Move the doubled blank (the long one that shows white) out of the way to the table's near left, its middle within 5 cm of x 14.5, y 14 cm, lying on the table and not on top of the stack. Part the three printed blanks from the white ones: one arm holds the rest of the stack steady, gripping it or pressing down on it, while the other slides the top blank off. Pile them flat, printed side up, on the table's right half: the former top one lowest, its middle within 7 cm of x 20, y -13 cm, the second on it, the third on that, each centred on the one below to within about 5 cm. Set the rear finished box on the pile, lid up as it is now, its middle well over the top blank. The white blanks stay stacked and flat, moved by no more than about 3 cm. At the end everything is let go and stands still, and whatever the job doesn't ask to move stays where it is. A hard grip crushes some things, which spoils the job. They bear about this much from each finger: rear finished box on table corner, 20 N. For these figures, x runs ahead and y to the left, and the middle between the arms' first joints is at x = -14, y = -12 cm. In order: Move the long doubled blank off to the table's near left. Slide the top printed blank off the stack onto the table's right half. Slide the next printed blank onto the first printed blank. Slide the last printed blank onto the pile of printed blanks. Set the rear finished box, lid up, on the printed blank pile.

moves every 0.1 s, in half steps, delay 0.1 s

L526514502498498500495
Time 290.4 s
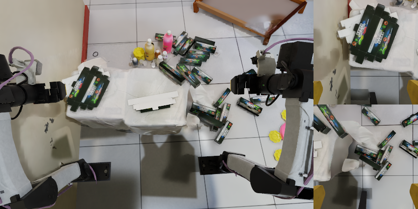C573 R583645314497591540600502505094 L407642308498588547600497508094

L552528505496498500495
L574542503494496498500
L552530501496492498500
L546526501498486500495
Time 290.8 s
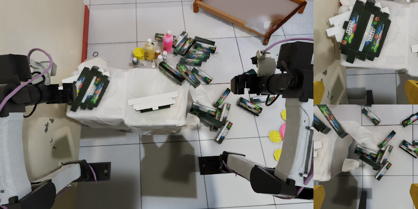C573 R583645314497591540600502505094 L417647309501590543600497504090

L548528503498486500495
L564538502496486500500
L548528501498488500500
L544528503498484500494
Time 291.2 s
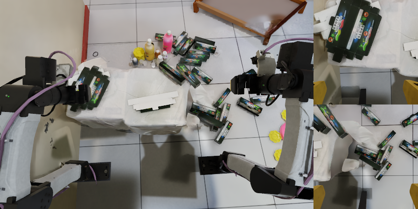C573 R583645314497591540600502505094 L428652309501591541600497505086

L549534507498484500494
L561544506494486502500
L549540507494488502500
L545540509494486502495
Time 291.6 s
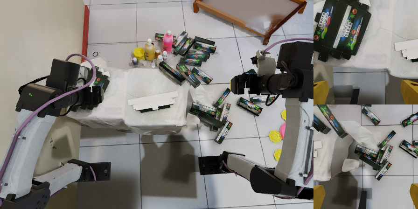C573 R583645314497591540600502505094 L438657310501592539600496506080

L549540509494484502495
L561548508492486503500
L548542505492488503500
L546542503494488502495
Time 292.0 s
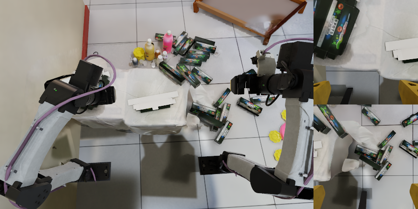C573 R583645314497591540600502505094 L449663311500593537600496509076

L550540503494486502495
L560548504492488503500
L548542503492490503500
L547538507494488502495
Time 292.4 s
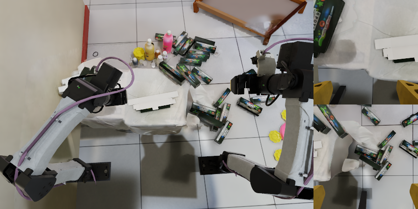C573 R583645314497591540600502505094 L459669312500595533599496511071

L553534509496488502495
L565538510496488502500
L555528509498492502500
L553526511498490502494
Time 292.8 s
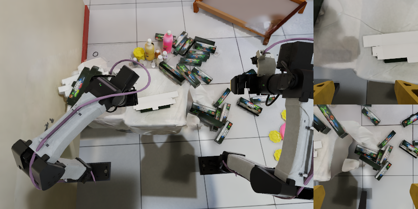C573 R583645314497591540600502505094 L469677312499596529599497513067

L555524511498490502494
L567532514496490502500
L551530507496492504500
L550532505496492504495
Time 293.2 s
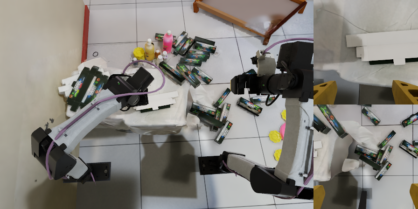C573 R583645314497591540600502505094 L480682314499596527599497515061

L553532507496490502495
L563536508494490502500
L550534503494492504500
L542530499494492504495
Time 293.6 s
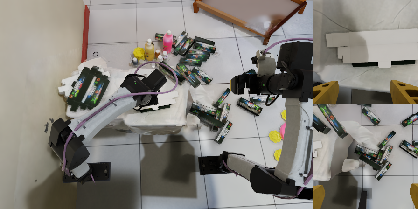C573 R583645314497591540600502505094 L490687315499597525598496517057

L534522498494492504495
L530520500494494504500
L524522496492496504500
L513522491490496507500
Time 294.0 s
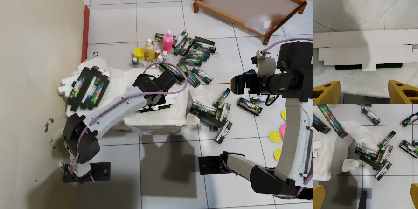C573 R583645314497591540600502505094 L498690317500597525598495519052

L509520489490496507500
L509516489492496506500
L507516490492498506500
L507516490492498506500
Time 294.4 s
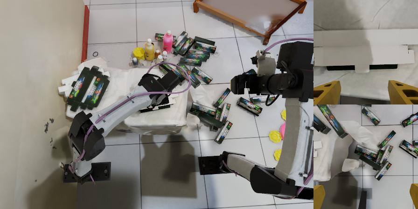C573 R583645314497591540600502505094 L501692317500597524598495520052

L505518490493498508500
L501516488493498508500
L497514488493498508500
L491510489493498508500
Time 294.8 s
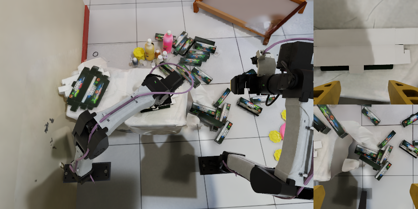C573 R583645314497591540600502505094 L503694318500597524598495520052

L489508489493498508500
L489510489493498508500
L489510489493498508500
L491510491494498506500
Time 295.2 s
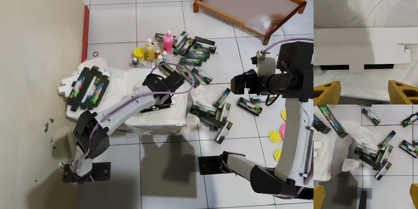C573 R583645314497591540600502505094 L503694317499597523598496521052

L494506492
L496502494
hold
hold
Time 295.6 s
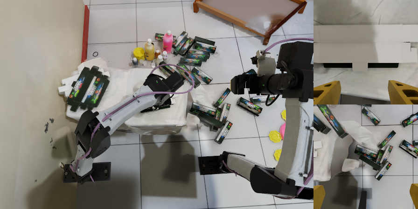C573 R583645314497591540600502505094 L502695316497598521598499522052

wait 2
L498518496
L496536492
L493550488
L495550490502502498500
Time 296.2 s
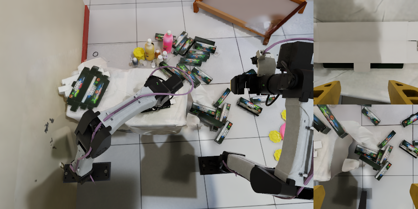C573 R583645314497591540600502505094 L501699315495598519598501522052

L502542496506502494500
L506538500507502492500
L510530503507502492500
L512522507507502490500
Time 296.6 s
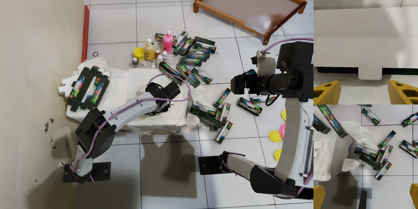C573 R583645314497591540600502505094 L499709312493598517598504521052

L513518509507502492500
L508522507506502494500
L506514508506502494500
L506510506504502496500
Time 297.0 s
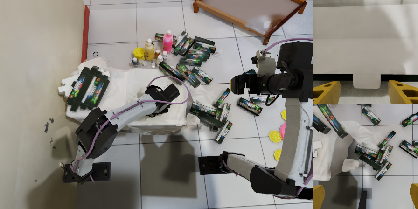C573 R583645314497591540600502505094 L500713312495598519598501521052

L504506504
L504502504502502498495
L502502502502500498495
L502502502502502498495
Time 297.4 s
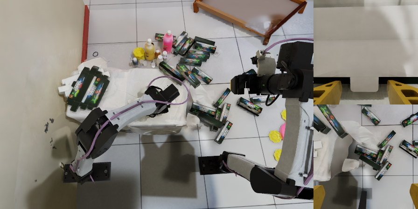C573 R583645314497591540600502505094 L500713313496598520598499521049

L500502500500502500495
L498502500500500500495
L500500500500500500495
L500500500500500500495
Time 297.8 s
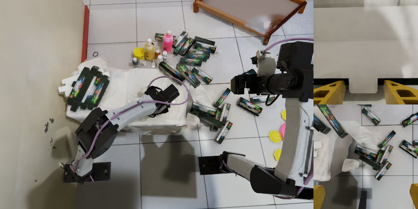C573 R583645314497591540600502505094 L501714313497598520598499521042

L498500500500500500495
L498500500500500500495
hold
hold
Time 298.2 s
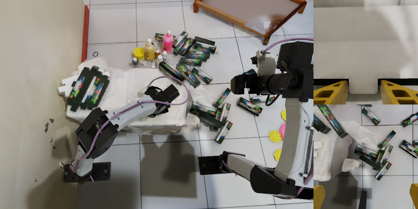C573 R583645314497591540600502505094 L500714313497598520598499521035

hold
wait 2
L500498500500500500495
L500498500500500500495
L502498500500500500495
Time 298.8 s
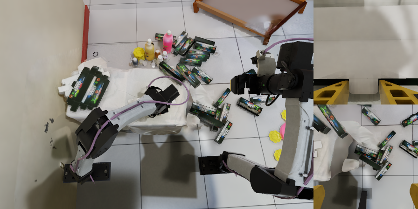C573 R583645314497591540600502505094 L500714313497598520598499521032

hold
hold
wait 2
L500498500500500500495
L500498500500500500495
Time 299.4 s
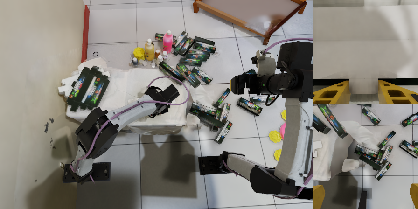C573 R583645314497591540600502505094 L500714313497598520598499521029

L500498500500500500495
L500498500500500500508
hold
L500488500500500504500
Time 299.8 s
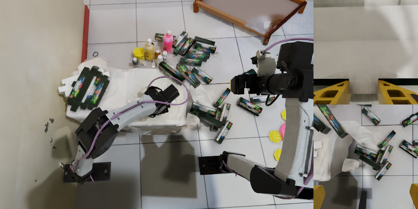C573 R583645314497591540600502505094 L500714313497598520598499521029

L498480500499498510500
L500470502499498512500
L498472502497496516500
L490492497497496516500
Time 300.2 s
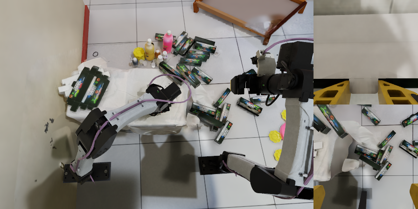C573 R583645314497591540600502505094 L502709313496598520598500521029

L484508493497496516500
L481514491497496514500
L486514495499496512500
L490514499501496508500
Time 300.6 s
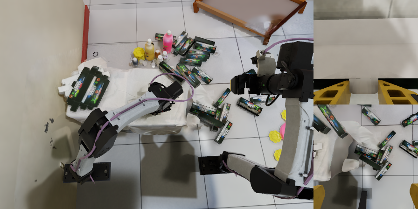C573 R583645314497591540600502505094 L501707313492598518598504521029

L492512503501498508500
L494508502502498506500
L496506502
hold
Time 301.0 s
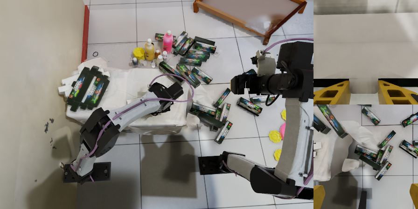C573 R583645314497591540600502505094 L500709313489598518597507522029

hold
hold
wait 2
L477500481498504500500
L454500463498508500500
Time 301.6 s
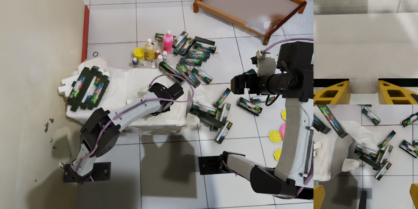C573 R583645314497591540600502505094 L500709313488597519597507522029

L441496454500510500500
L439476456504514494500
L446468465507516490500
L454470473507516488500
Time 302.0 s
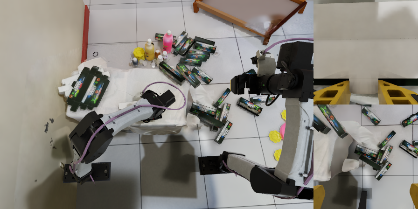C573 R583645314497591540600502505094 L489712304484597516597513519029

L449478481507516488500
L439486488505514488500
L435488494505512488500
L434488498505512488500
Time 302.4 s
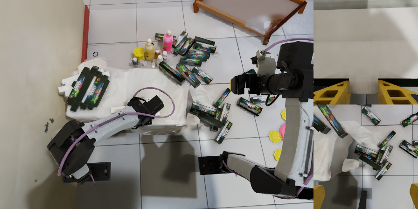C573 R583645314497591540600502505094 L478710298487597518599511513029

L436488500505512486500
L440490500503512486500
L438490500503510486500
L436492500503510486500
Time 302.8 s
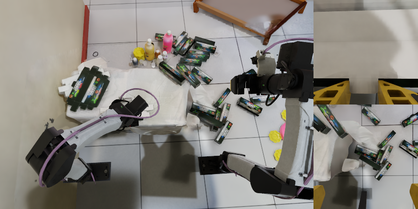C573 R583645314497591540600502505094 L465710297489598519599509511029

L440494500503510488500
L436494500503510488500
L440496500503512488500
L442496500503510488500
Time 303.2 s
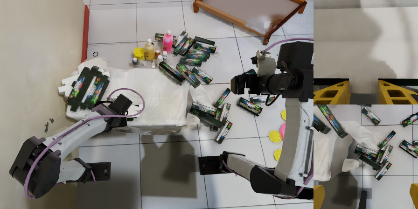C573 R583645314497591540600502505094 L452710297491598519599507511029

L466494500503512490500
L476496502505512490500
L480496501505512490500
L476498502505508488500
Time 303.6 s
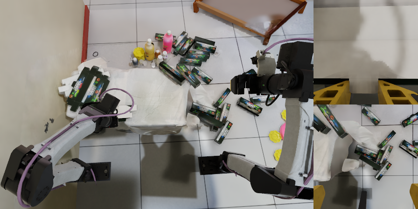C573 R583645314497591540600502505094 L444710296492598519599506509029

L480496503505508490500
L490496503503508490500
L494496502503508490500
L492496503505506490500
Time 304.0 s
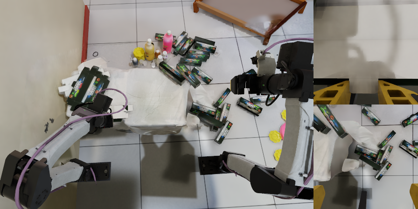C573 R583645314497591540600502505094 L439710296494598518600505509029

L490498501505506490500
L490498501505506490500
L492498501505506492500
L498496502505506492500
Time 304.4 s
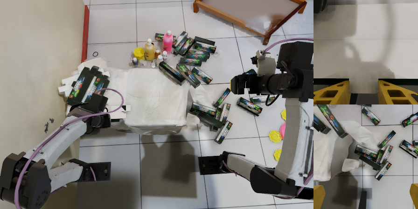C573 R583645314497591540600502505094 L437710296495598518600504508029

L504496502505504492500
L506496504505504492500
L506496504505504492500
L506496504505504492500
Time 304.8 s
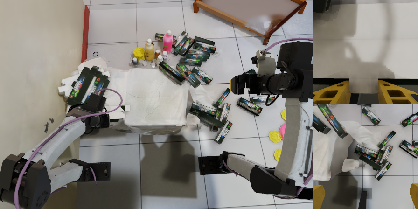C573 R583645314497591540600502505094 L436710296495598518600504507029

L506496504505502492500
L508496503506502494500
L506496504504502496500
L504498504
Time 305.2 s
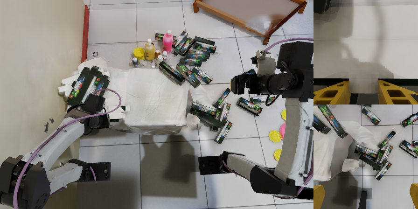C573 R583645314497591540600502505094 L436710296498598519600501507029

hold
hold
hold
hold
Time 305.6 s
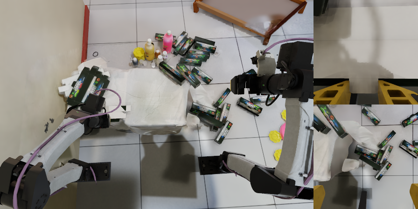C573 R583645314497591540600502505094 L437710296499598520600500506029

hold
L500500500500500500515
L500500500500500500515
L500500500500500500509
hold
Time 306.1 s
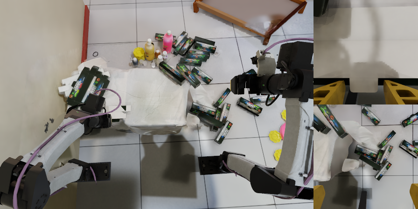C573 R583645314497591540600502505094 L437710296499598520600500506043

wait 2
L500480498
L500458498
L496442504
L493432512
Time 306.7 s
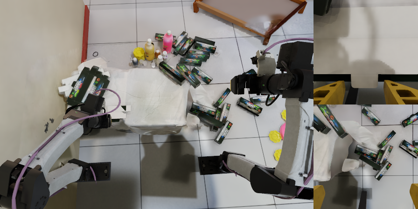C573 R583645314497591540600502505094 L437707296499598520600500506043

L476452534496508500493
L459472547490516499493
L451490553486520499500
L454500557486526499492
